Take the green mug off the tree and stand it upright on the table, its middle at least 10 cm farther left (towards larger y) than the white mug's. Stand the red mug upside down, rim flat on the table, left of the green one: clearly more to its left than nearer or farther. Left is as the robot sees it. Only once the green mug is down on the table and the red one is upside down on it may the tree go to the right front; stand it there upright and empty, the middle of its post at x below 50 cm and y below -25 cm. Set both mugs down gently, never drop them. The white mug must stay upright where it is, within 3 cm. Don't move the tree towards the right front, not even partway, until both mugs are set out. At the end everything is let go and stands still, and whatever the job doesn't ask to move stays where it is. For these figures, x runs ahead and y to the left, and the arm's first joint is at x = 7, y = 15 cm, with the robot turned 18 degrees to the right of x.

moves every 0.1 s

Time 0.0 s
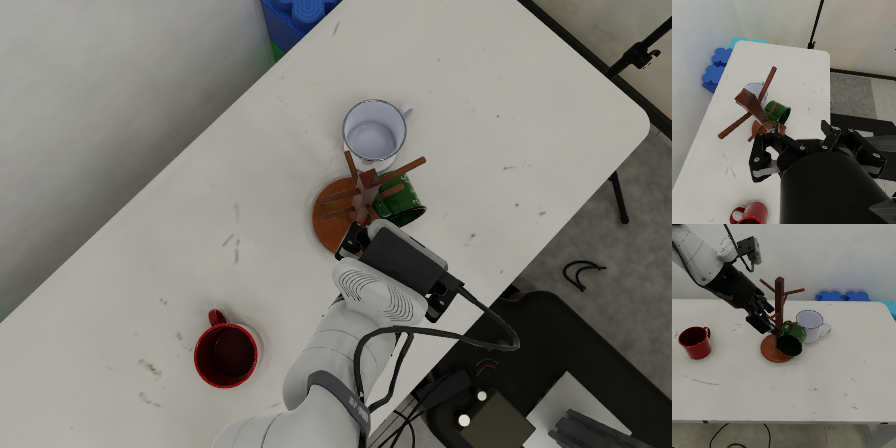C582 R527671268536579549583497444089e501573145

R500497499
R501493497
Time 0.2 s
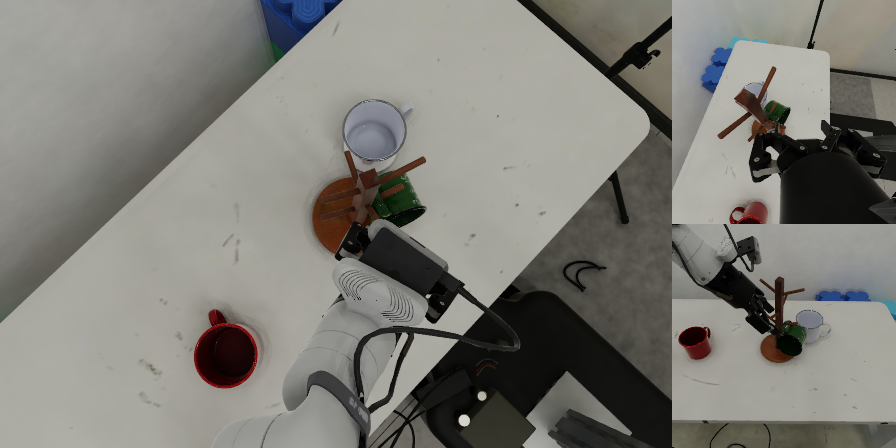C582 R527671268536579549583497444089e502573144

R503489495502494499500
R504487494503490498500
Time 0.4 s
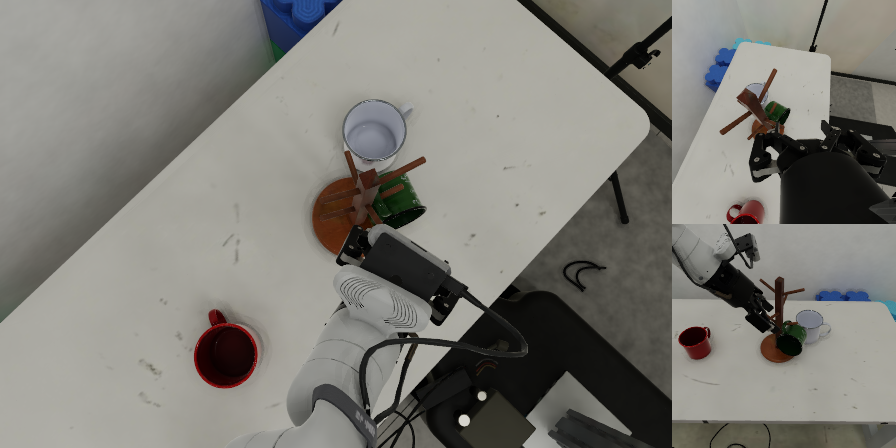C582 R527668267534578552586496449089e504573141

R508489492505484496500
R510491492507479495500
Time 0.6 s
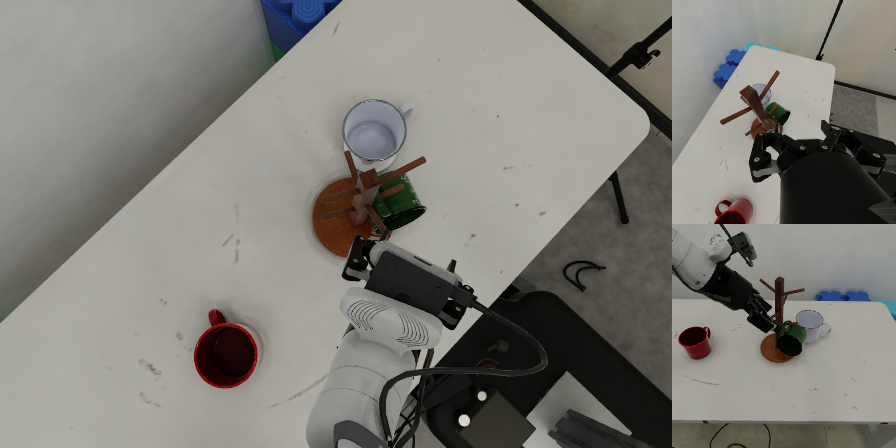C582 R529666266530575559592494460089e510571134

R512498492507478495500
R508501494504485498500
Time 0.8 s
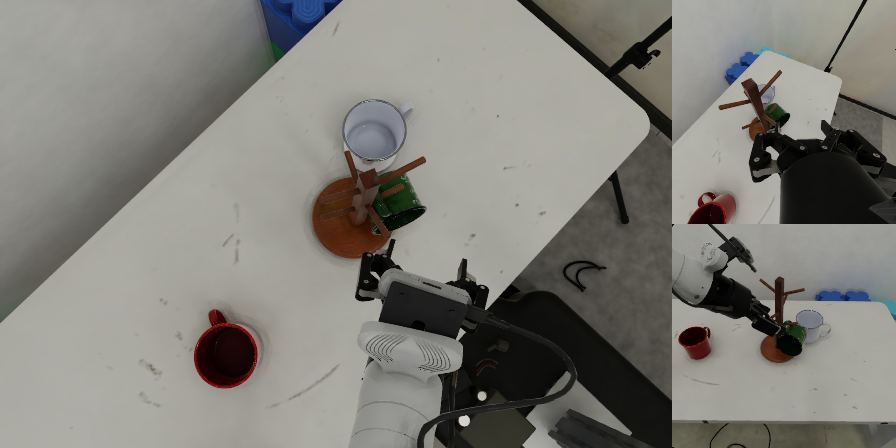C582 R531666265524571566596493474089e518570127

R508504495505483497500
R511506500507476494500
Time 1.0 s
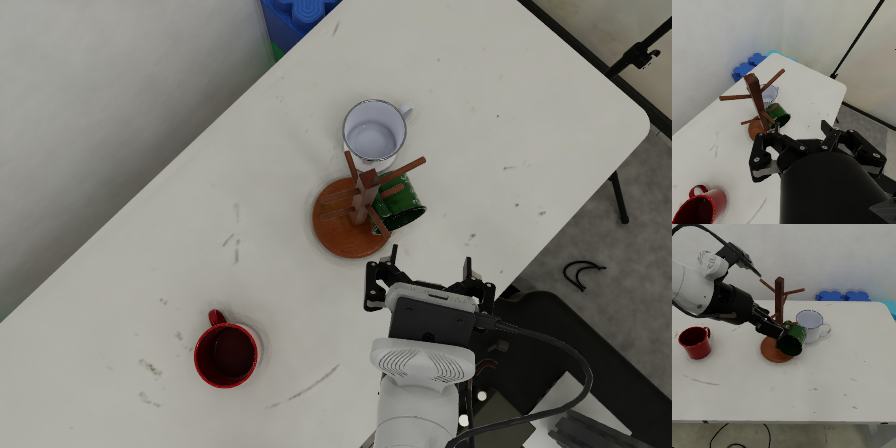C582 R533666265518568571598490485089e525570124

R515513499508472494500
R514521504509469494500e570496504
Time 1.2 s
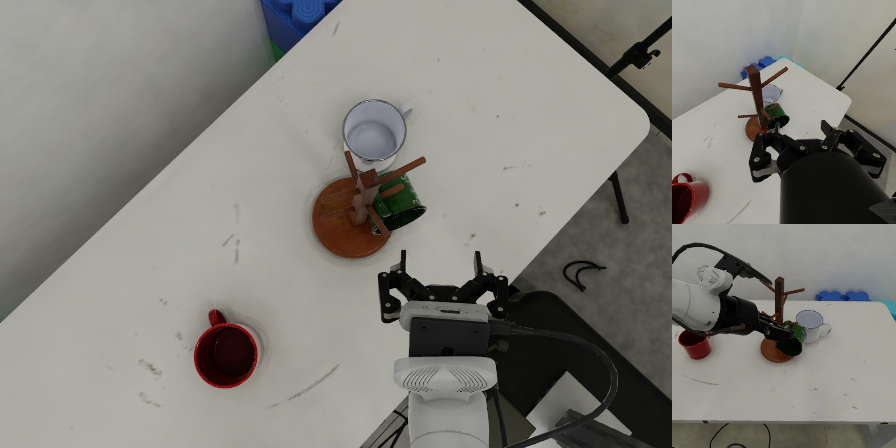C582 R535667266511565575599487496089e532569122

R514528508509467493500e575496522
R512541512510463492500e578496549
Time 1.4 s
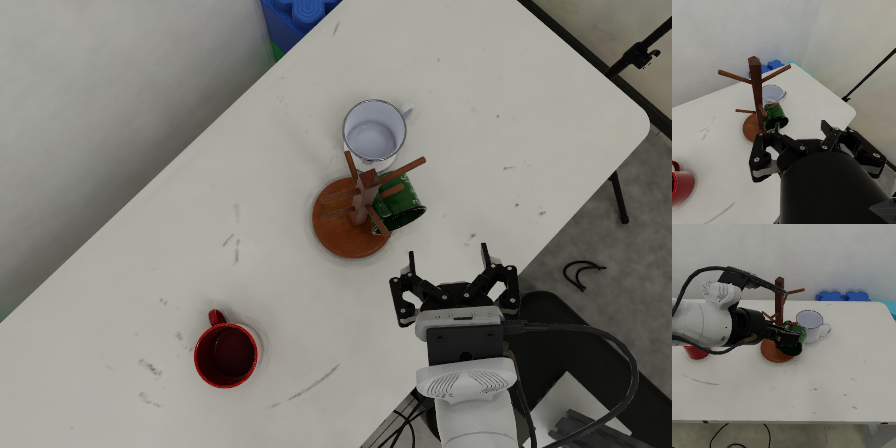C582 R538670268501561580598482513089e543568125

R511552515511460492500e593501575
R508561515511460492500e600509591
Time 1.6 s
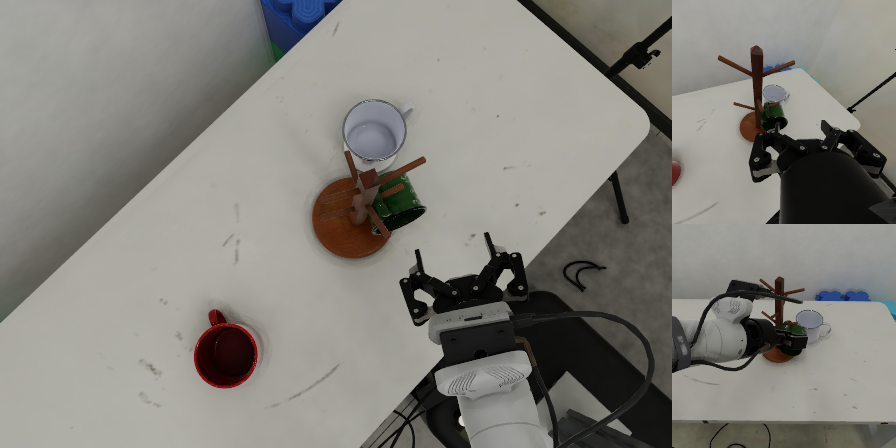C582 R540672270495558581595479522089e549568129

R505569514511459492500e609519602
R502566509509464494500e599524596
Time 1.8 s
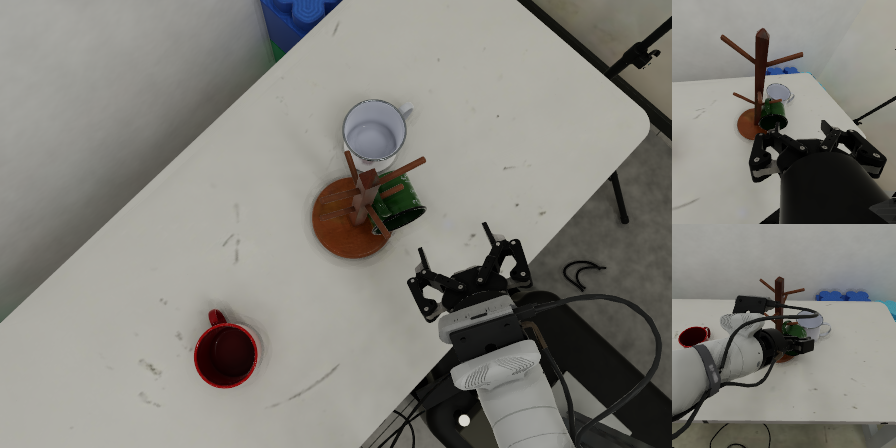C582 R541679273483555582589473537089e561568141

R501562505508470495500e586527587
R499549500505479498500e564524565
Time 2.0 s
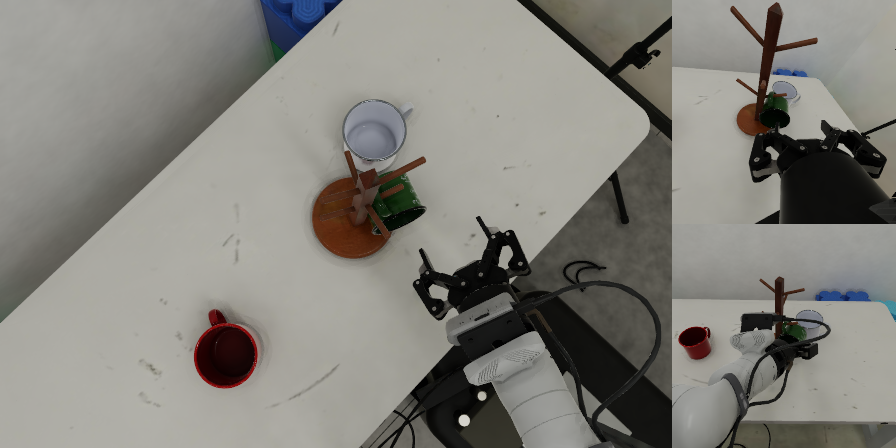C582 R541686274473553581581468549089e572571151

R499534497503487500500e542518543
R500518497500496501500e518509520
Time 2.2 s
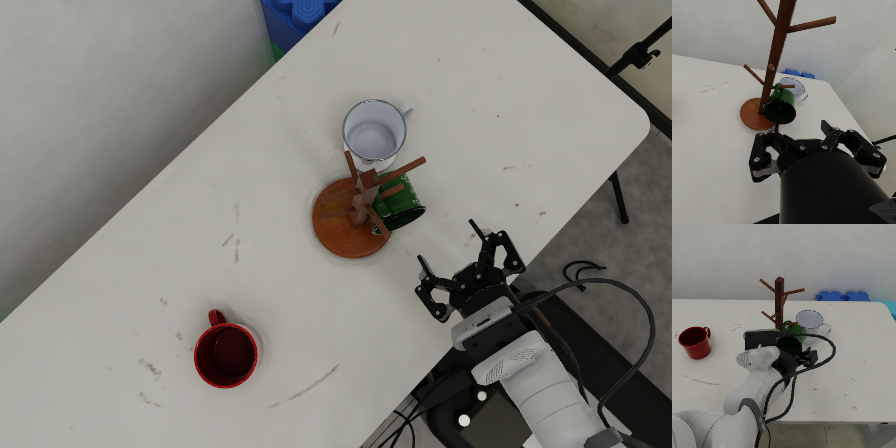C582 R541692274467551579578468554089e579574159

R500504499
hold
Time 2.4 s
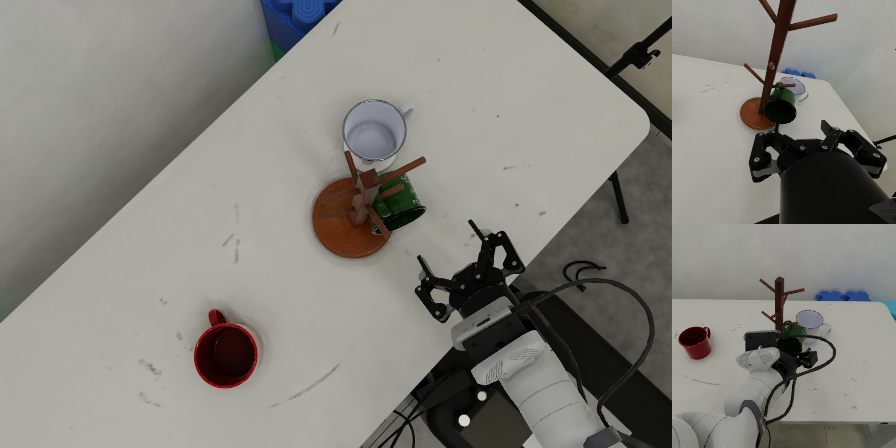C582 R541693274467551579578468554089e579575160

hold
hold
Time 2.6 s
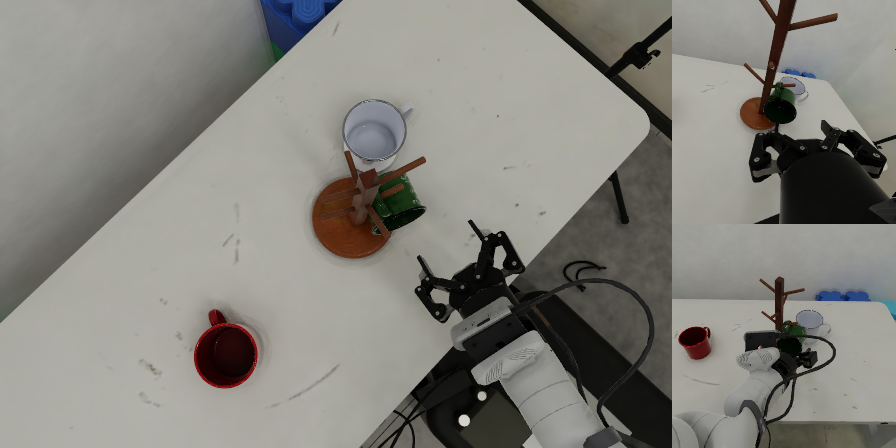C582 R541693274467551579578468554089e579575160

R498503504500500500460
R496505508500500500460
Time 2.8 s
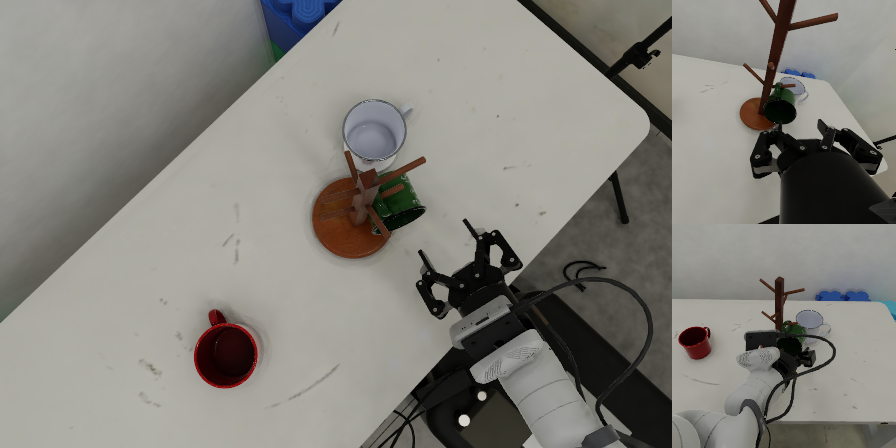C582 R541693275467551579578468554067e579575162

R492512517500499500462
R489517525500499500482
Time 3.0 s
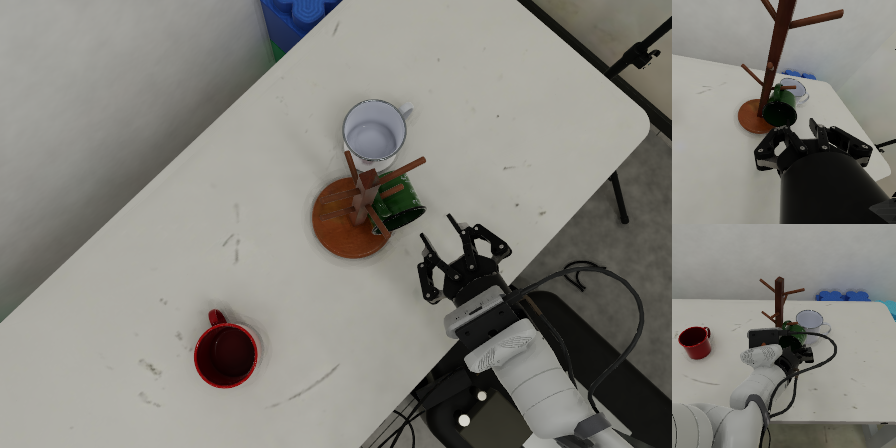C582 R539695279466551579578467554044e576575169

R488522527499500500493e471506559
R488523527e465508558
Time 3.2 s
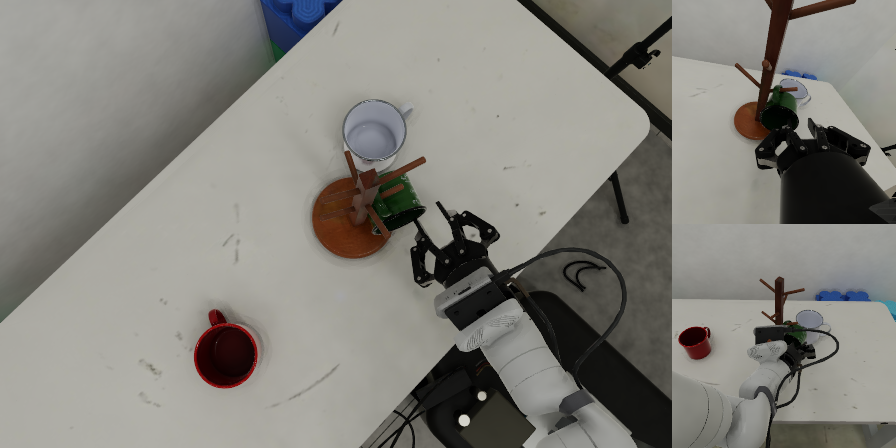C582 R537698283466550579578468554040e573576177

R491520521
R493515516
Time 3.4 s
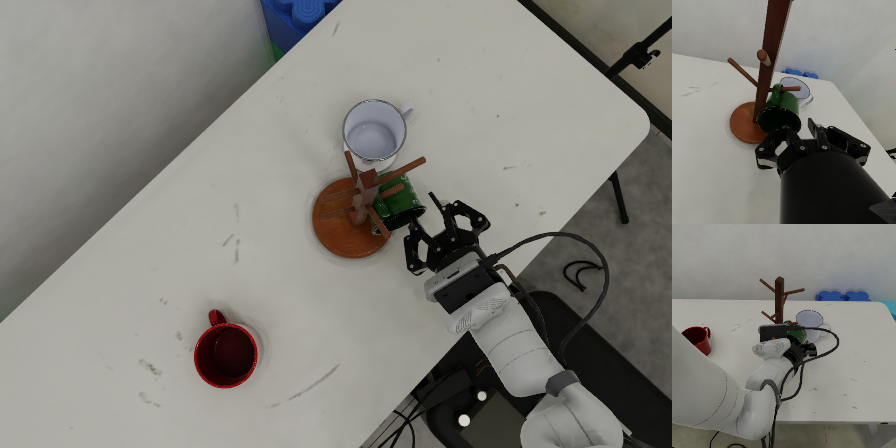C582 R534702288466551579578468554040e567578187

R496508510
R498505506e482503516
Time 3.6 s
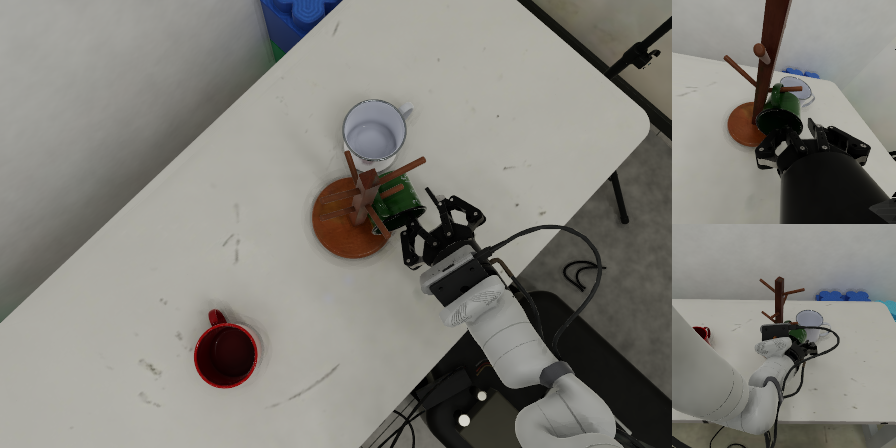C582 R534703290466552579578468554040e566579190

R499502503e483501511
R500502501
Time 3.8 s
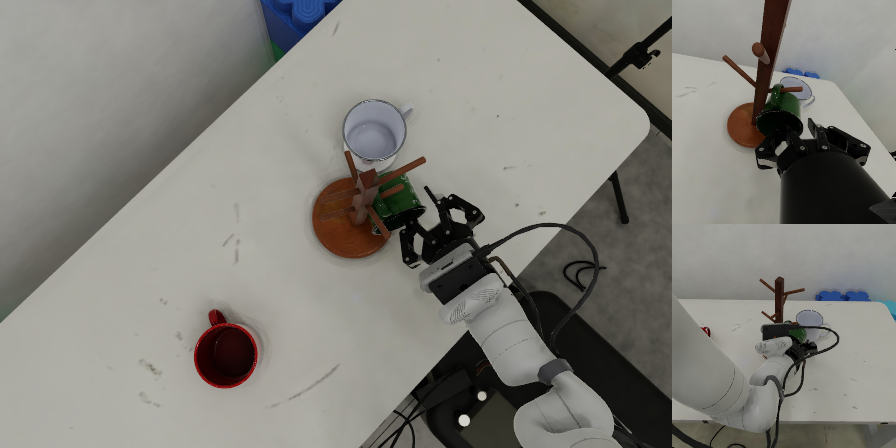C582 R533704290466551579578468554040e562579192

hold
hold
hold
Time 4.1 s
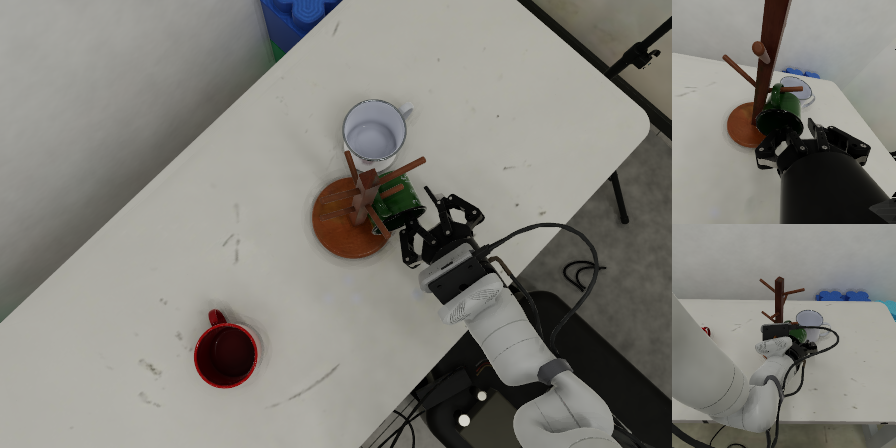C582 R533704290466552579578468554040e561579192

R500500501500500500460
R500500500500500500460
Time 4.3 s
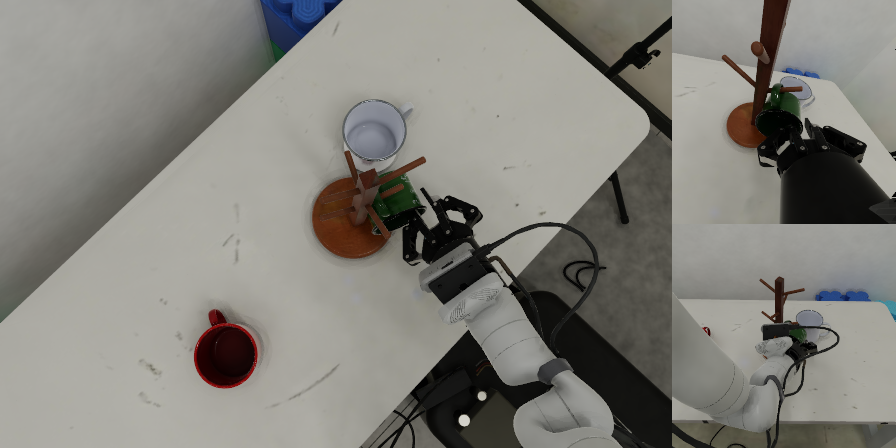C582 R533704291466551579578468554027e561579192

R500500500500500500473
R500500500500500500492
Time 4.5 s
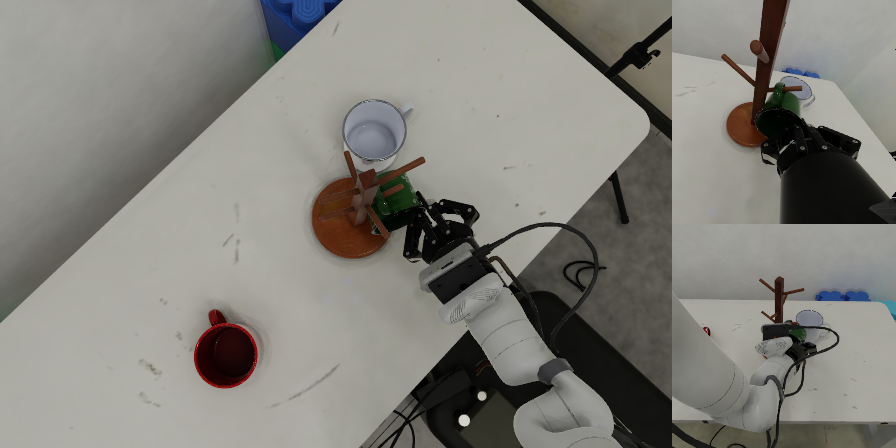C582 R534704290466552579578468554009e561579192

R500500500500500500492
R500500500500500500492
R501498500
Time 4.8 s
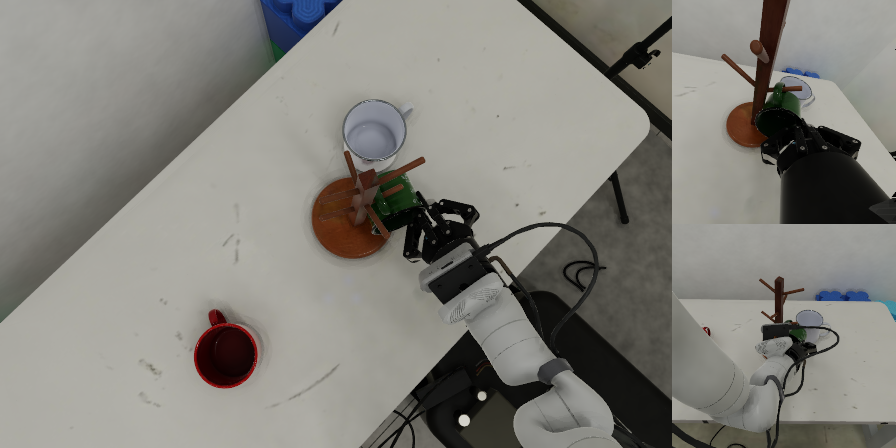C582 R533704290466552579578468554009e561579192

R502497501
R508492504
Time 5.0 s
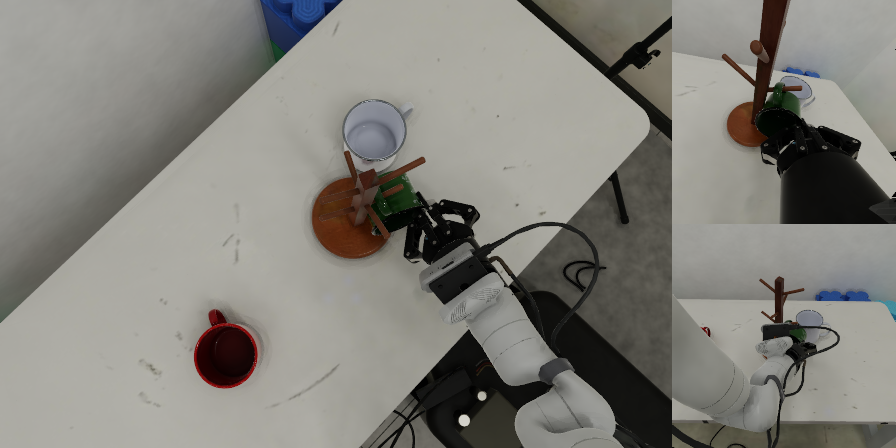C582 R534704290466552578577468555009e562579192

R513487506e500495490
R521481510e504495486
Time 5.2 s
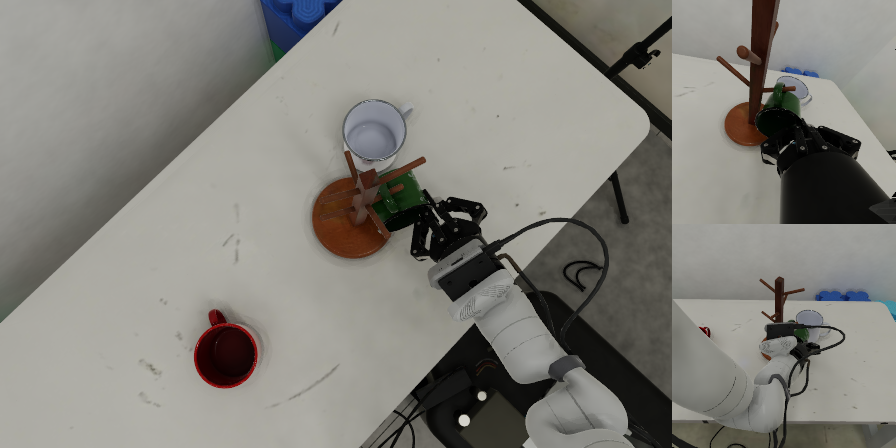C582 R537702291466553578578469555009e563578189

R525479512
R526479513
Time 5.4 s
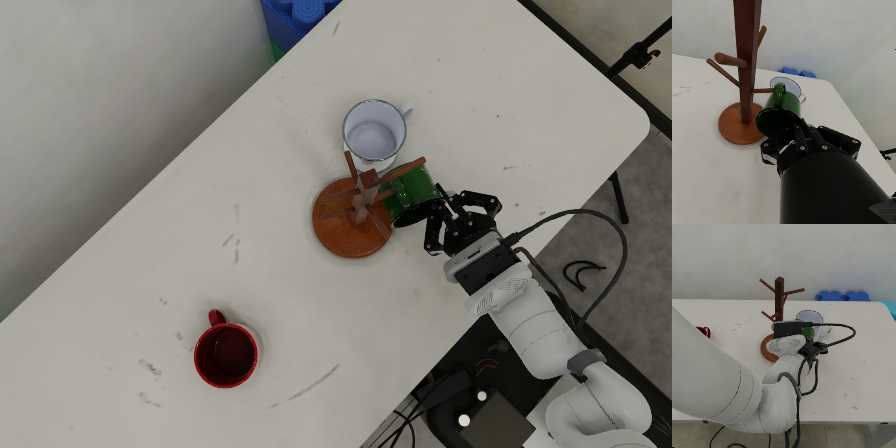C582 R542699293466553578577468555009e565577185

R524480512
R517485509e500498495
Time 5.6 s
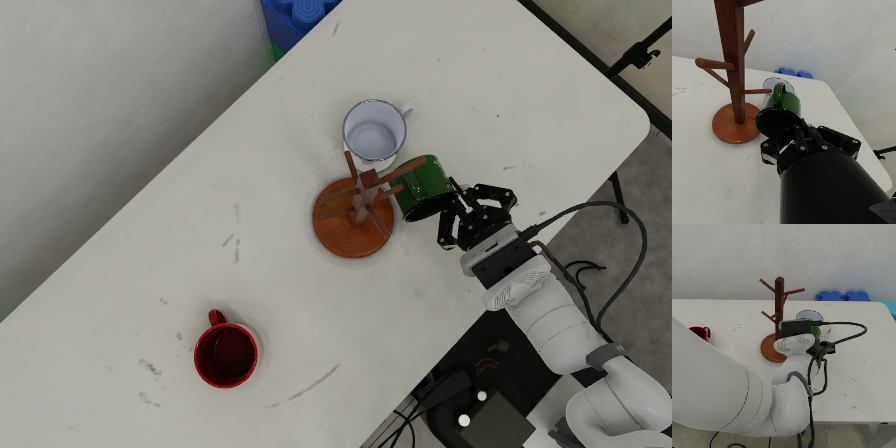C582 R546696295466552578578468555009e568577183

R512488507e491498502
R505495503
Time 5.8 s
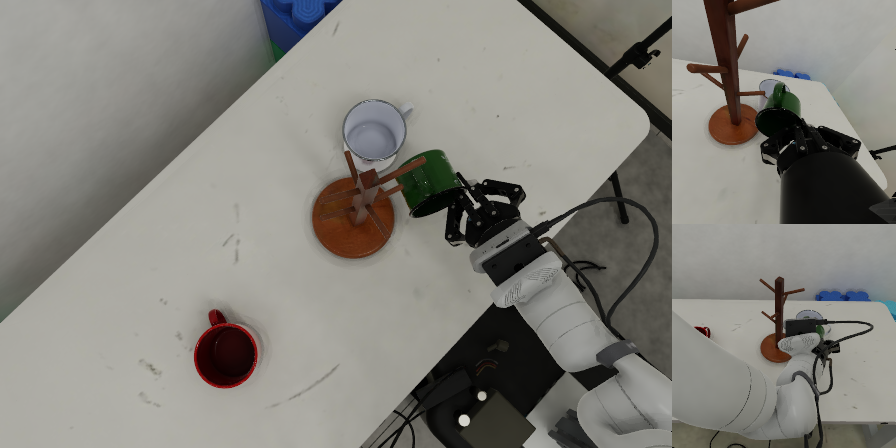C582 R548694296466552579578468554009e566576183

R502498502
R499498501
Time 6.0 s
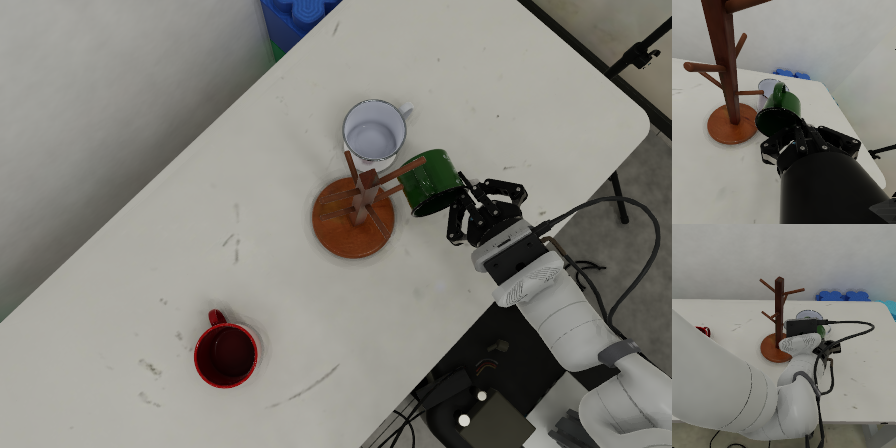C582 R548694296467552579578468554009e566576183

R499498501
R499498501
R500498501
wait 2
R502500494499501501492
R504502488497503501492
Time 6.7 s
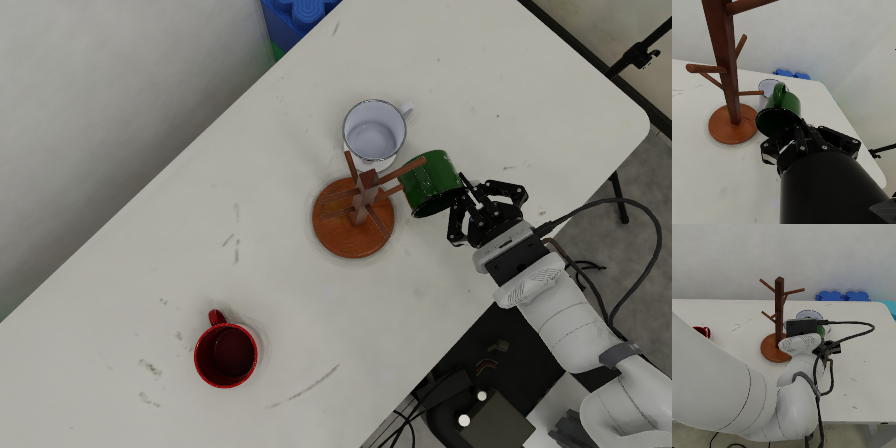C582 R549694295467552578579469554009e565576182

R506505476492506503492e482489483
R506506467488509504492
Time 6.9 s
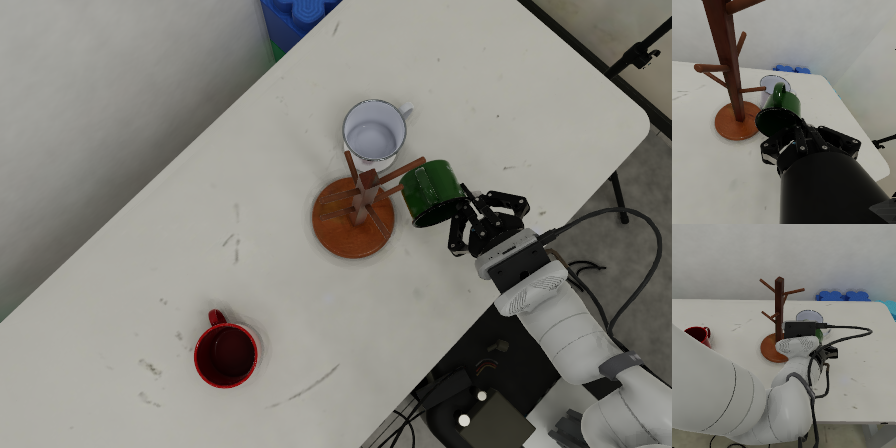C582 R549695290469557576582475552009e562574179

R505507457483513505492
R502508449480516506492
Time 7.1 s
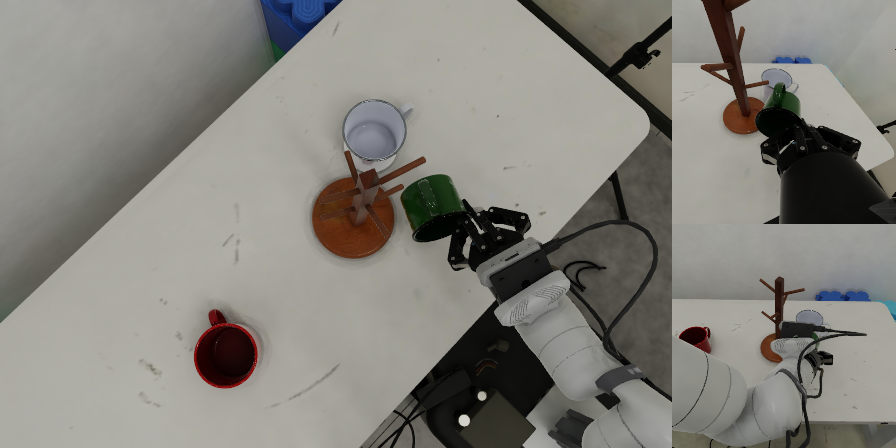C582 R550696285471561574585480550009e559572176

R494508442476520507492e429483461
R489510433471524509492e399488466
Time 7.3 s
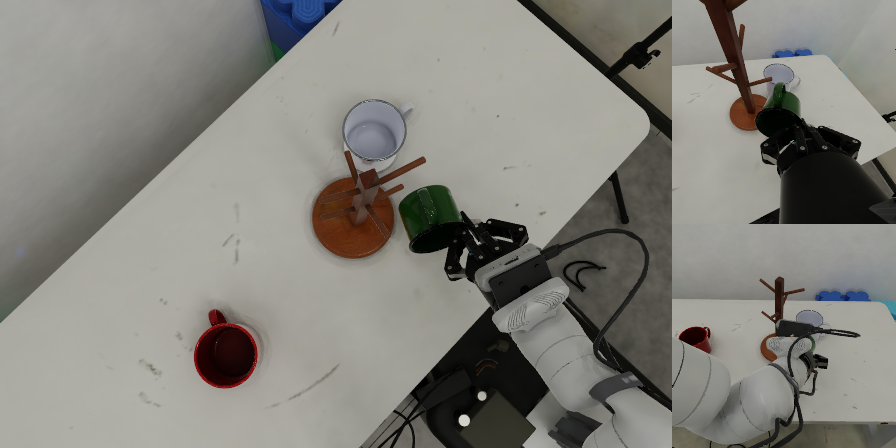C582 R549697280473566570588487546009e553570171

R479510425466528510492e369496473
R471512416460532512492e347506478
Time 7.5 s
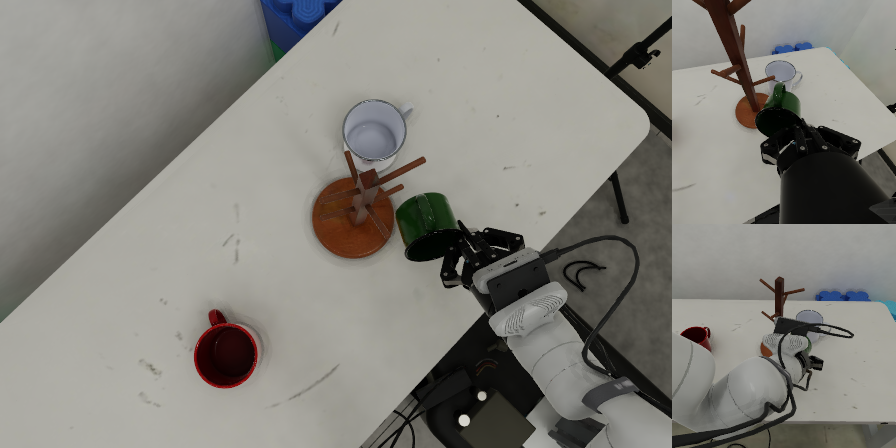C582 R547697276474569567590492543008e547569170

R461514408454537513492e331517484
R457515406452538513492e332524487
